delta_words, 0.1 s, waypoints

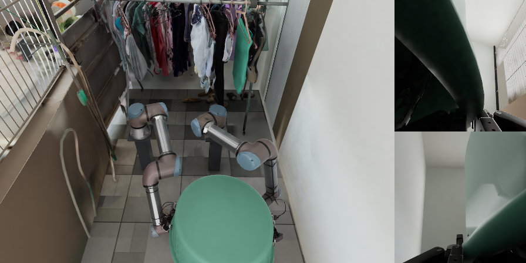R 388 1333 519, -20 -62 -76, -98 16 13, 8. L -136 1332 597, -1 -65 -76, -98 -16 15, 7. Camera 1696, 0 71 71, 100 0 0

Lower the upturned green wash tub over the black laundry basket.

R down 5 tipaway 0 close 8 L down 5 tipaway 0 close 7
